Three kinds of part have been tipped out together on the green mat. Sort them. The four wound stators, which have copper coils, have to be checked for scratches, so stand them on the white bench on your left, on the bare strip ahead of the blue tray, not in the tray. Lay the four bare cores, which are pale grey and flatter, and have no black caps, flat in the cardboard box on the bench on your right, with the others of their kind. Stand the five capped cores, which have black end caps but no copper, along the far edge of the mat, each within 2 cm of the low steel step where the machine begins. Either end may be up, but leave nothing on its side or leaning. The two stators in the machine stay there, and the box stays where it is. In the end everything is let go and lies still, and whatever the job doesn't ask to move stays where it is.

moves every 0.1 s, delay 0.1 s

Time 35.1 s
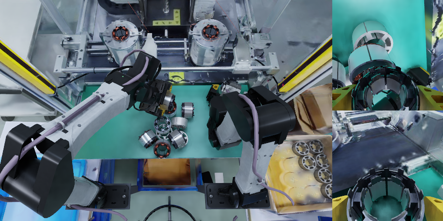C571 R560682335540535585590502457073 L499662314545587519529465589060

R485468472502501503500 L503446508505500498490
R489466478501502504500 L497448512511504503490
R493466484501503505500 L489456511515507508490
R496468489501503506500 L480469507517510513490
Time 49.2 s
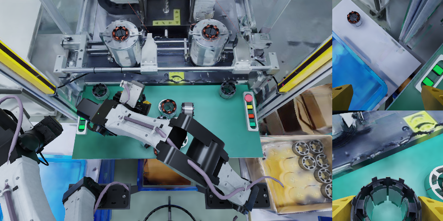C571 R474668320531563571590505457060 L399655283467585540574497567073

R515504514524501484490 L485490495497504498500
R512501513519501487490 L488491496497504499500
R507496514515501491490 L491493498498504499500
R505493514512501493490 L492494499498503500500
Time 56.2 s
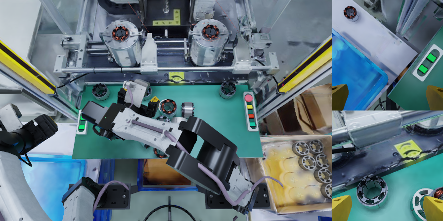C571 R483658321534553578591503458074 L402648281477589539579494561083

R542479489491496502500 L542508498500500496500
R542482489492496503500 L542510497499499496500
R542487488492495502500 L541510495499498496500
R543489488492495502500 L540510495499497496500
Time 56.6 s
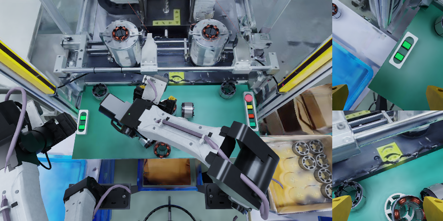C571 R496653318532560573591503459074 L417647284482589542583490555083

R543491487492495502500 L538510493499496496500
R543492487492495502500 L537511492499496497500
R542494487492495502500 L536511491498496497500
R541496487492494502500 L535511490499495497500
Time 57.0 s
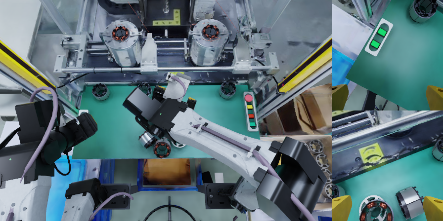C571 R512649315528567569591503459074 L434647284490589544586485549083

R541497486492494502500 L533510490500494498500
R541498486492494501500 L532510489500494498500
R540499485493494501500 L530511489500493499500
R540501485493493501500 L529511489500493499500
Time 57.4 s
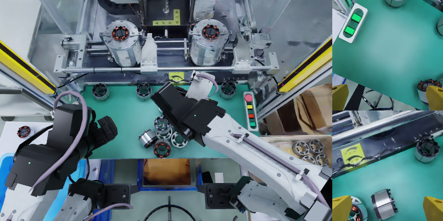C571 R524647313526572565591504460074 L448647282496589546587481545083

R540502484492493501500 L529511489501493499500
R539502484492493501500 L528510488501493500500
R537503483492493501500 L528508488502493500500
R537505481492492501500 L528507489503493500500
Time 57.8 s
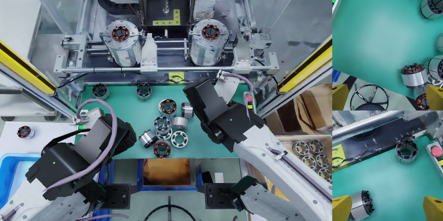C571 R541646309523576560591504459074 L463649277500589545588479542083

R536505481492492501500 L529504490505494499500
R535506481492492501500 L530501491506494498500
R533506481492491501500 L532499491507495497500
R532507480491491501500 L533499491507495497500
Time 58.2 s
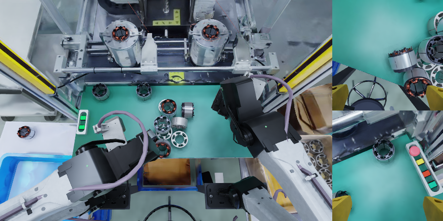C571 R556645305523580555591503458074 L475651272502589545589478540083

R531507480492491501500 L533500490507496496500
R530507481492490501500 L534500490507496496500
R516506486495490501500 L521498495506496496500
R512506488495489501500 L519499497506496497500
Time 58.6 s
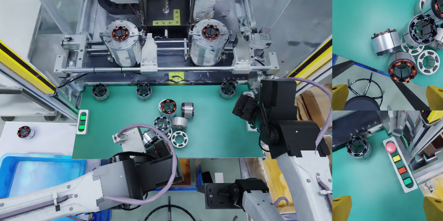C571 R568645300523584549590501457074 L485653268503588547589477539083

R512505489496490502500 L518500496506498498500
R515504488497492501500 L521502495506499498500
R506501493499492501500 L513501498505499498500
R503500495499492501500 L507503502505498499500
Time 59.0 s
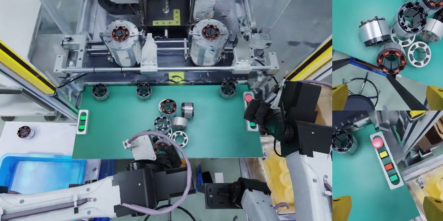C571 R575647297521587545591499459074 L491654265504587548588474539083

R504500495500493501500 L504505505505499499500
R506498495500494501500 L504507505504499500500
R504498496500494501500 L500508504504500501500
R502497498501494501500 L497510504504500503500
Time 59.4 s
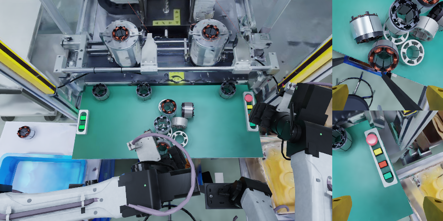C571 R579647295520588543592499460074 L495655266507587550587470540083

R503496500501495501500 L495511504503500503500
R503495499501495501500 L494513504503500504500
R503495500501495501500 L493514504503500505500
R500495501502495500500 L492512504503500505500
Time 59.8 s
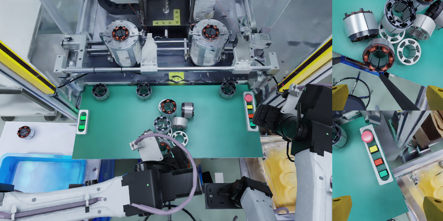C571 R581648293519589541592498461074 L497656266509586550586468540083

R498495502503495500500 L490510503503500505500
R497495502503496501500 L490508503503500504500
R497495502503497501500 L491508503503501504500
R496495502503497500500 L491507503503501504500
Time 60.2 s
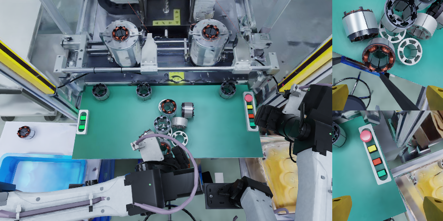C571 R582648293518589541592499462074 L497657266508586550586469540083

R496495502503497500500 L490507503503500505500
R497495502502497500500 L492504502503500504500
R497496502502498500500 L495502502502501502500
R498497501 L497502501
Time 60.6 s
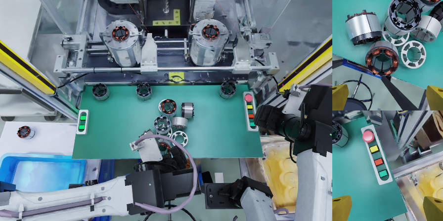C571 R581647293517589543593499464074 L495658267505585552587471539083

R499498501
hold
hold
hold
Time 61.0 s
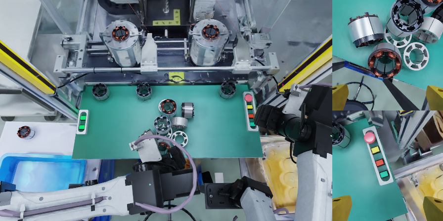C571 R581647293517588543593500464074 L494659267505585552588472538083

L501510505500500499508
L501521509501500499508
L498529512500500501505
L496532513500500504500
L495524509499500504500
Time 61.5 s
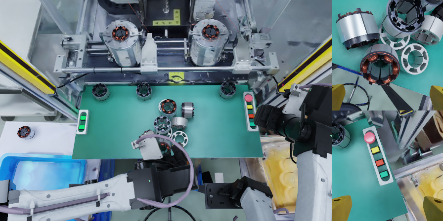C571 R581647293517588543593500464074 L496666270508584554586467538091

L495521507499501504500
L498518507
L498520507499500503500
L497517505498500503500
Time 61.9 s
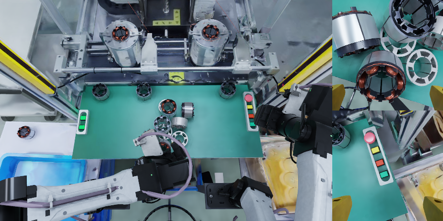C571 R581647293517588543593500464074 L496672273507584554587468537091

L497514504498500503500
L498512503
L499513502
L498513502
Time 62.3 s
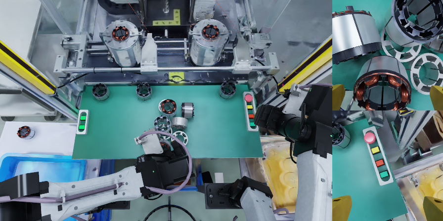C571 R581647293517588543593500464074 L495675275506584555587469537091

L498513502
L498513502
L498511501
L498508500
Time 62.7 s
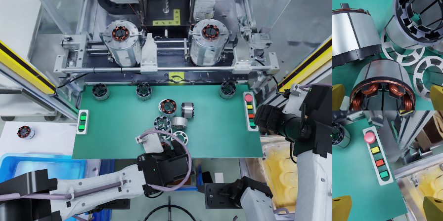C571 R581647293517588543593500464074 L495677276506583555587469537091

L499506499
L500505498
L500505498
L500505498
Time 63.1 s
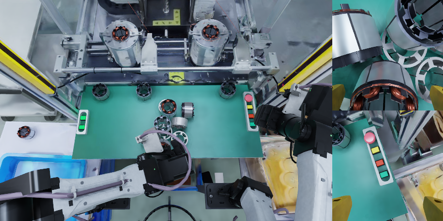C571 R581647294517588543593500464074 L495678276505584555588470537091

L500504499
L500502499
hold
hold
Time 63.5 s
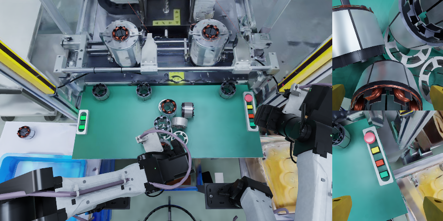C571 R581647294517588543593500464074 L495679276505585553588471538091

hold
hold
R500500500500500500510 L500500500500500500460
R500500500500500500510 L500500500500500500460
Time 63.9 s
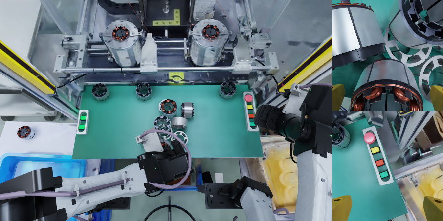C571 R581647294517588543593500464076 L495679275505585553588471538081

R500500500500500500505 L500500500500500500460
L500500500500500500460
L500500500500500500460
L499500500500500500460
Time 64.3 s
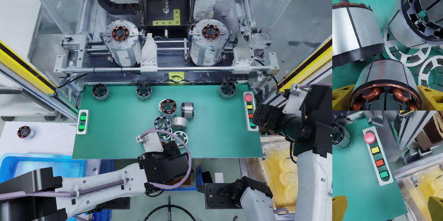C571 R581647294517588543593500464083 L495679275505585553588471538060

R492501498500496500500 L507488499501500498490
R483503497499493500500 L514476497502500495490
R476505495499491501500 L518462495502500494490
R474507493498490501500 L523449494503499492490
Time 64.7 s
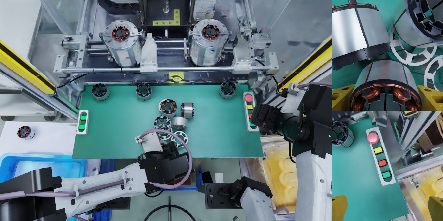C571 R579646294516588545595500468083 L493678274502586550589476538060

R474511490497490501500 L517443496503498488490
R473515488496491501500 L505446497502496487490
R473517487495491502500 L488455498500495490490
R474517487495492502500 L481462499499494492490
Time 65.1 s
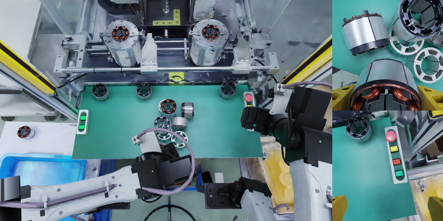C571 R569646294509587548598500481083 L491666270502588547589477540060

R476517487495493501500 L477467501498494493490
R477517487495493501500 L475470503498495493490
R478516486495494501500 L473475504498496494490
R479516486494494500500 L470479504498498496490
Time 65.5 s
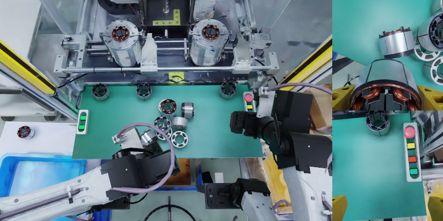C571 R562647293504588548600501491083 L480661269499591541585479548060

R480517486494494500500 L467485505497499497490
R481517487495494500500 L464489507497499498490
R482517486495494500500 L463494508497501499490
R482516486495495499500 L463496508497502500490
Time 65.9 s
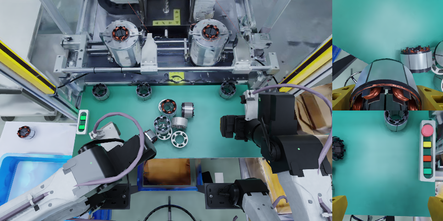C571 R553648291498589546600501502083 L465657271498594535580481557060

R483516486495495499500 L464499508497504500490
R484516486495495499500 L465500508497506500490
R485517486495496499500 L467501508497507500490
R485516487495496499500 L469501509497508500490
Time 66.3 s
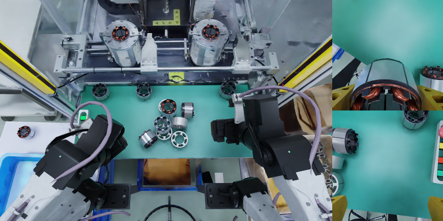C571 R547649290494589545600501510083 L453658273496595530576484563060

R486516487496496498500 L470502510498509500490
R487516488496496498500 L469503512499509499490
R488517488496496498500 L469505513499509499490
R488516489496496498500 L468506513498509500490
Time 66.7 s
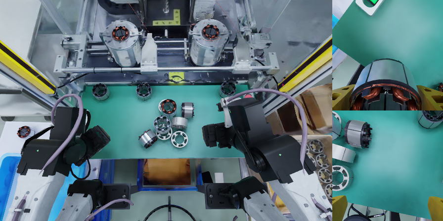C571 R540651287490589544598501518083 L438661276495597524574487567060

R488515490496496498500 L468507513499509499490
R488515490496496498500 L467506513499508499490
R489516490496497497500 L467506514501508500490
R489516490496497497500 L467505516501508500490
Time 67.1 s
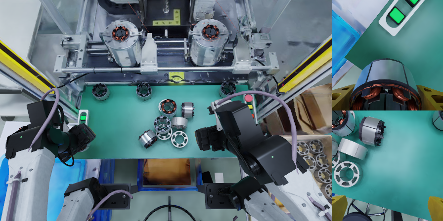C571 R534651286487590542597502526083 L425666277496599516574492567060

R490516491497497497500 L465504518502506500490
R491516491497497497500 L464503519502505500490
R491516490497497497500 L462501523504504502490
R492516490497497497500 L460501524505504502490
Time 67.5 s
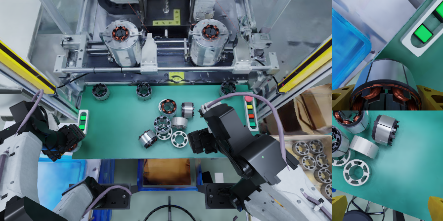C571 R530652285485590541595502531083 L416672278499599511574493567060

R492516491497497497500 L460503523504503502490
R493516491497497496500 L460505522503503502490
R493516490497497496500 L460506522503503502490
R494515491497497496500 L459506522503502502490
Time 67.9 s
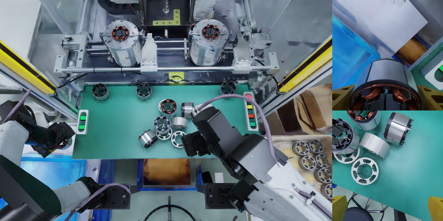C571 R525654283483590539593502536083 L404678281500600508574494567060

R494514492497498497500 L459508522503502503490
R494514492498498497500 L459509522503501503490
R494513492498497497500 L459510521503501503490
R495513492498497497500 L458511520503501503490
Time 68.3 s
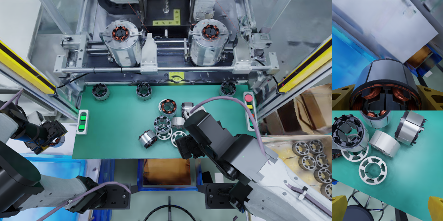C571 R520655282481591538591502541083 L392686285502600506573495568060

R495513492498498496500 L458512519503501504490
R495512493498498496500 L458512519502500504490
R495512494499498497500 L459513519502500503490
R495510495499498497500 L458514519501500504490
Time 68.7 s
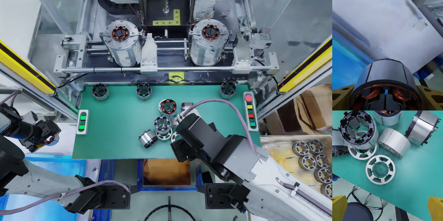C571 R517657280481591536590501544083 L384693287503600505573495569060

R496510494499498497500 L458515518502500504490
R497511494499498497500 L458516518501500504490
R496510496 L458516517501500504490
R497511496499498497500 L458517517501500504490
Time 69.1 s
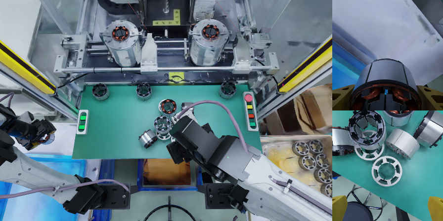C571 R513658280480591535588501547083 L372704290505600503572495569060

R499514496499499497500 L459517517501500505490
R501514497499499497500 L459517516501500505490
R503516497499500497500 L460518516501500504490
R506519496498500496500 L460518515501500504490
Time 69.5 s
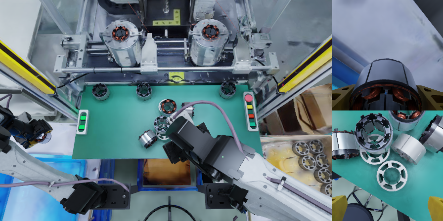C571 R511659281478591536587502548083 L363713293505600501571496570060

R507518495498500495500 L469508513501500504490
R508517495498500495500 L473507511500500504490
R508516496499500496500 L475506511500500504490
R508517496499500496500 L473509512501500504490
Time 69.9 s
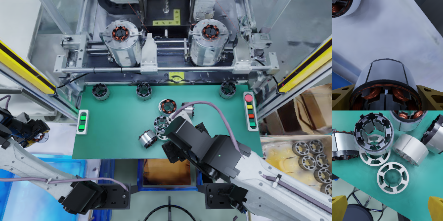C571 R510660281478591536587502548083 L356720295504600500571497570060

R509516495498500496500 L479503509501500503490
R509515495498500495500 L483502507501500503490
R509515495498500496500 L485501508502500504490
R508515495498500496500 L485502509502500504490
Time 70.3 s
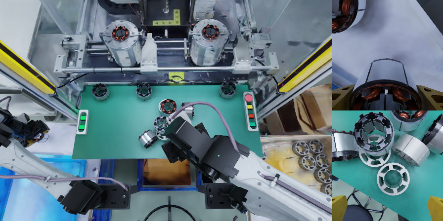C571 R510661281478591536587502548083 L354724295505600499571497571060

R509515495498500496500 L486502508502500504490
R509514495498500496500 L485501509502500505490
R509514495498500496500 L484499510502500505490
R508514495498500496500 L484499510502500505490
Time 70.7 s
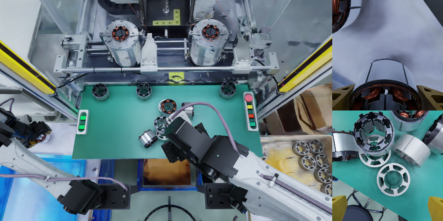C571 R510662281478591536587502548083 L355728295506600499571497571060

R509515495498500495500 L484499510502500505490
R507511496498500496500 L485496509502500504490
R505506499 L486494509502500504490
R504503499 L485491509502500505490
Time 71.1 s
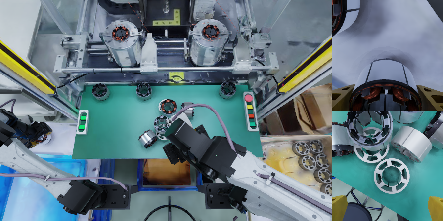C571 R511665280481592534587500548083 L354730295506600498571497571060

R503503499 L486491509502500505490
R502503499 L486491509502500505490
R502502499 L486491509502500504490
R502502500 L488492509502500504490
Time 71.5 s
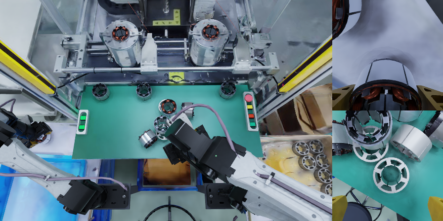C571 R512665280481592534587500548083 L353729296504600499571498570060

L492494506502500503490
L497497502
L499497501
L499497501
